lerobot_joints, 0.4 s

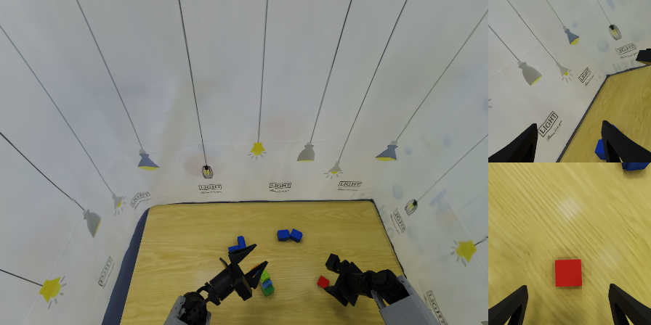R joints 22 -22 4 100 25 -28 51, 369 -236 71, 30 40 -87, 80 -60 0, 69. L joints -26 11 -12 -104 -27 -35 23, 387 16 254, 61 -79 6, -63 -53 -57, 54. Torso joints -104. Base. Camera 157 60 931, 64 -1 -77, 0 -100 1
{"right_j1.pos": 22.3, "right_j2.pos": -22.2, "right_j3.pos": 3.9, "right_j4.pos": 99.8, "right_j5.pos": 25.1, "right_j6.pos": -27.8, "right_j7.pos": 51.0, "right_grip.pos": 77, "left_j1.pos": -26.2, "left_j2.pos": 10.9, "left_j3.pos": -12.0, "left_j4.pos": -103.8, "left_j5.pos": -26.7, "left_j6.pos": -35.2, "left_j7.pos": 23.2, "left_grip.pos": 60, "t1.pos": -103.6, "forward.pos": 0.0, "left.pos": 0.0, "turn_left.pos": 0.0}

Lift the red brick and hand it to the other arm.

{"right_j1.pos": 21.1, "right_j2.pos": -22.2, "right_j3.pos": 5.5, "right_j4.pos": 95.7, "right_j5.pos": 25.1, "right_j6.pos": -25.0, "right_j7.pos": 51.0, "right_grip.pos": 62, "left_j1.pos": -26.2, "left_j2.pos": 10.9, "left_j3.pos": -12.0, "left_j4.pos": -103.8, "left_j5.pos": -26.7, "left_j6.pos": -35.2, "left_j7.pos": 23.2, "left_grip.pos": 61, "t1.pos": -103.6, "forward.pos": 0.0, "left.pos": 0.0, "turn_left.pos": 0.0}
